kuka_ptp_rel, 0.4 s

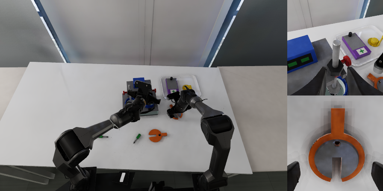R joints 18 116 -76 3 50 -16, 384 -188 31, 7 4 -100, 49 -87 0, 95. L joints -48 98 -71 65 26 -85, 398 -2 230, 83 -27 -49, -31 -95 0, 29. Camera -107 9 960, 55 1 -84, 4 -100 1

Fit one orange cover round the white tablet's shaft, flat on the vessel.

R: PTP_REL {A1 0.05, A2 1.22, A3 0.60, A4 0.09, A5 -1.83, A6 -0.08}
R: GRIP(96.0)
L: GRIP(30.1)
